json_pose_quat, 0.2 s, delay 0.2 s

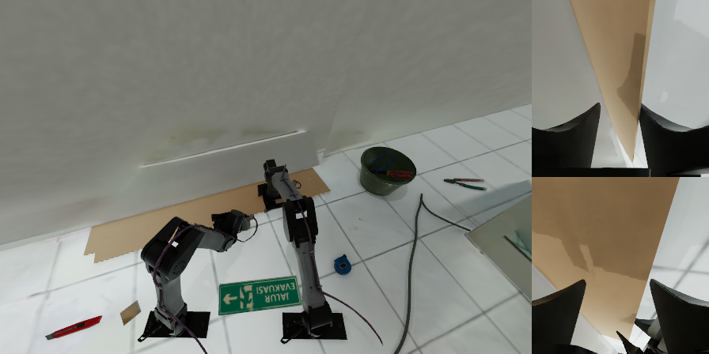R 488 -55 35, 15 8 -99, -93 -33 -17, 87. L 391 164 31, 76 31 -57, -56 -13 -82, 51. Camera -85 -64 895, 65 0 -76, 1 -100 1
{"right": {"position": [0.488, -0.055, 0.035], "rotation": [0.077, -0.814, 0.575, -0.036], "gripper": 0.087}, "left": {"position": [0.391, 0.164, 0.031], "rotation": [0.398, -0.712, 0.525, -0.241], "gripper": 0.051}}

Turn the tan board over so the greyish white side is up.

{"right": {"position": [0.406, -0.087, 0.076], "rotation": [0.176, -0.803, 0.558, -0.117]}, "left": {"position": [0.408, 0.159, 0.091], "rotation": [0.406, -0.710, 0.506, -0.275], "gripper": 0.050}}
